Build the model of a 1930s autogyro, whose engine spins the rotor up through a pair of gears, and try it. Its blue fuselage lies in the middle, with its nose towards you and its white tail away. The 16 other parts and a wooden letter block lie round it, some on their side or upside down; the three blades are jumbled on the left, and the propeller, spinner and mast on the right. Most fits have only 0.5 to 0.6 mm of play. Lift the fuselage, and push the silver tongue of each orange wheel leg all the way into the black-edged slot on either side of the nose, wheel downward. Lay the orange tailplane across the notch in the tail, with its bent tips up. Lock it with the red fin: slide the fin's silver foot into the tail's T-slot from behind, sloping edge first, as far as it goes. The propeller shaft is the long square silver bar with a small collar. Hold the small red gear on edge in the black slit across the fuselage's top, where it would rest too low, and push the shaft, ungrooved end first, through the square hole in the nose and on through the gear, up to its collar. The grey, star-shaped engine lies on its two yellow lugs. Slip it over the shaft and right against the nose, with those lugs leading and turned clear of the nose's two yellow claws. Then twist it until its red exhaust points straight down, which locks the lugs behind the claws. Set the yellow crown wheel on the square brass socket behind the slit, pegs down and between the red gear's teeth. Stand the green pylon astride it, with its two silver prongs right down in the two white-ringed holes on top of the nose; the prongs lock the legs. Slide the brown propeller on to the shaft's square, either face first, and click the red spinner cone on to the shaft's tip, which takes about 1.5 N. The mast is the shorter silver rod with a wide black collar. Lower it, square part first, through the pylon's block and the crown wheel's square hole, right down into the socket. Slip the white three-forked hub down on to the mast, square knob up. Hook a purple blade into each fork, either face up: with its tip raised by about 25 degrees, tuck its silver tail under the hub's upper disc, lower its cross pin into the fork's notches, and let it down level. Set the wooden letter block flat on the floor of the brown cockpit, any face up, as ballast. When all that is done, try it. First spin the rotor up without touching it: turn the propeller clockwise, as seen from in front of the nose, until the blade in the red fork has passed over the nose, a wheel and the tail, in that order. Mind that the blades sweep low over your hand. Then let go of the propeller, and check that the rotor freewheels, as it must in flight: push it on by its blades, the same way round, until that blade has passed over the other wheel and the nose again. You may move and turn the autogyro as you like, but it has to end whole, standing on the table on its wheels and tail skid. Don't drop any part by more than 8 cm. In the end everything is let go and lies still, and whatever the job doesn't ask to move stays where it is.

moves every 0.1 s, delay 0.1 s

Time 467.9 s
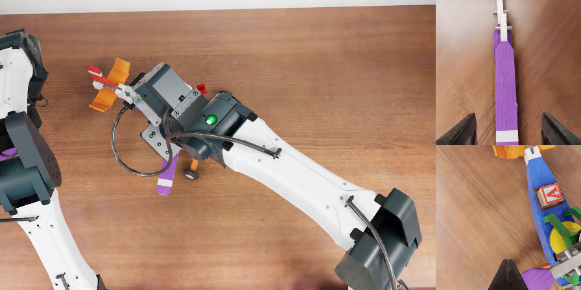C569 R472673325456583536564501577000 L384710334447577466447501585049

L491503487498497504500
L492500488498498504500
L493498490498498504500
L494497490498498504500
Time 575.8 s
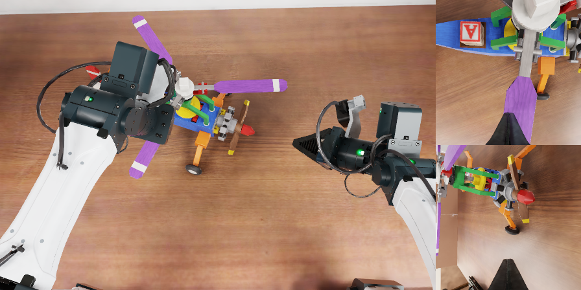C569 R538685322422550538554584500000 L471677330510592539596500473000

L503488498503501500500
L502490499503501499500
L500495500
hold
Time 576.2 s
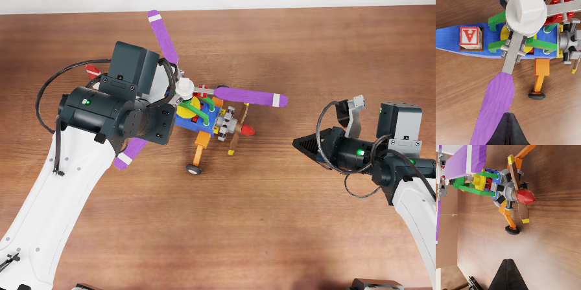C569 R538685322422550538554584500000 L472674329512591541596500472000

hold
hold
hold
hold
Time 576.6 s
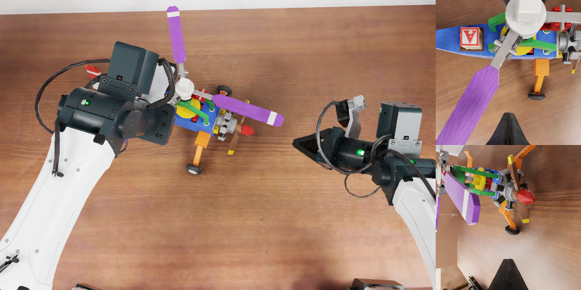C569 R538685322422550538554584500000 L472674329512590541596500472000

hold
hold
hold
hold
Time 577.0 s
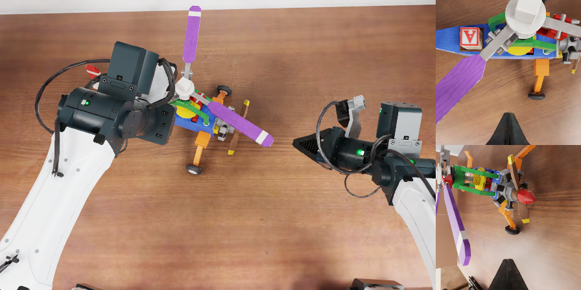C569 R538685322422550538554584500000 L472674329512590541596500472000

hold
hold
hold
hold
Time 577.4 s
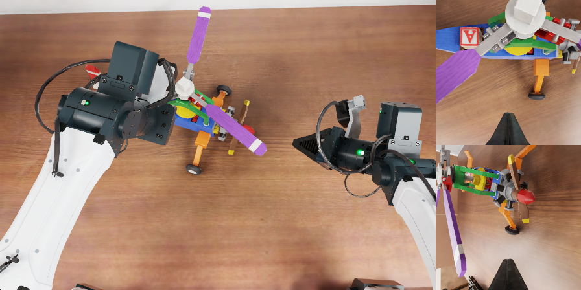C569 R538685322422550538554584500000 L472674329512590541596500472000

hold
L491490511500497500500
L483480522500493500500
L478487530500492500500
L479503528499492500500
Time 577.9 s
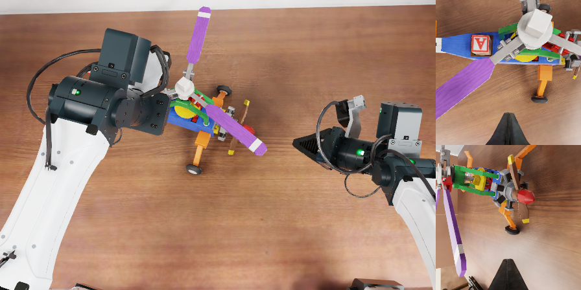C569 R538685322422550538554584500000 L468667335510589544597501477000

L483514521497494501500
L487513516498495501500
L491511515499496500500
L492510512500497500500
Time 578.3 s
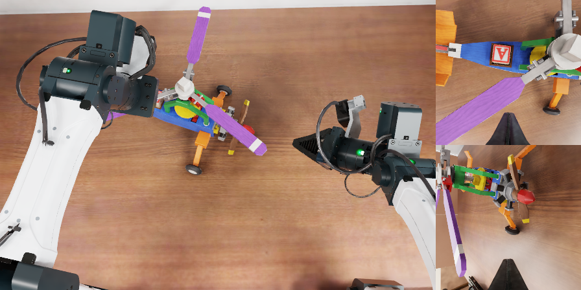C569 R538685322422550538554584500000 L464670339507590542598501482000

L493511511
L494512509499497500500
L494514508498497500500
L494516507498497500500
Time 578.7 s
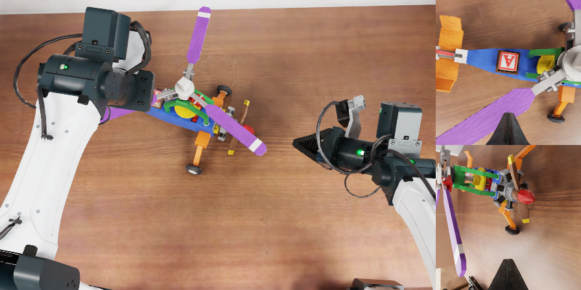C569 R538685322422550538554584500000 L462671342506590544599501484000

L494516507498497500500
L495516504497498500500
L496516501496498500500
L497515501496498500500
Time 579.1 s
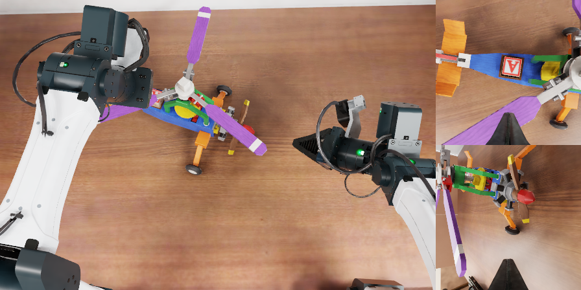C569 R538685322422550538554584500000 L461672344506589545599501485000

L498514500497498500500
L498514500497499500500
L498513500497499500500
L497514498496499500500
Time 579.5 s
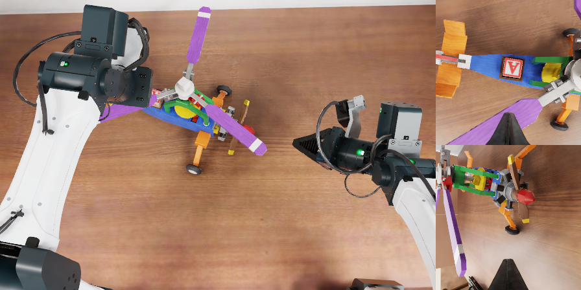C569 R538685322422550538554584500000 L461673345506589544599501486000

L498511498497499501500
L499506499
hold
hold
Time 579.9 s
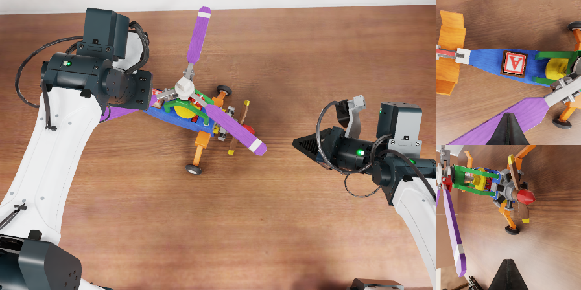C569 R538685322422550538554584500000 L461675344505591542599501486000

hold
L499504512500499500500
L497508524500498500500
L497515523
L497514516503498500500
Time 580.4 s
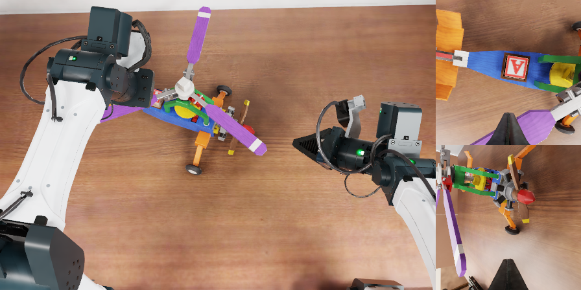C569 R538685322422550538554584500000 L460680347505592540599501487000

L499511502503499500500
L499516489
L501507478501501500500
L504495470502502500500
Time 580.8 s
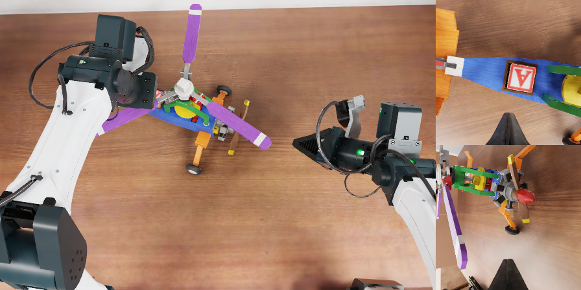C569 R538685322422550538554584500000 L460689348504592539599501487000

L509484467504504499500
L515481468505506499500
L519485472505507499500
L520489476504507499500
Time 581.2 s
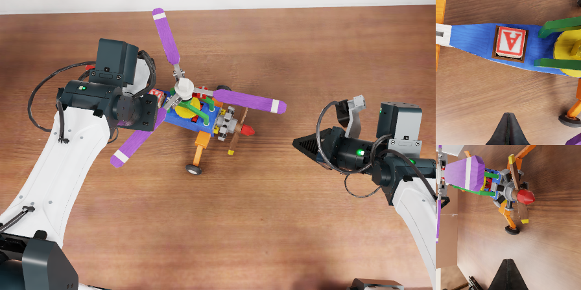C569 R538685322422550538554584500000 L463688337506592539599501483000

L518490481503507499500
L517490485503506499500
L516490487503506499500
L516490488503506499500
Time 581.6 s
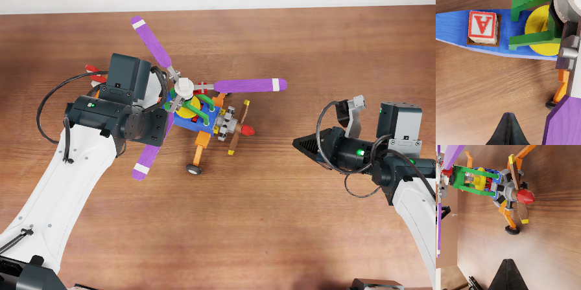C569 R538685322422550538554584500000 L468688332509592539597501476000

L514480490503505499500
L511470492503504499500
L508458495503503499500
L507445503506502498500
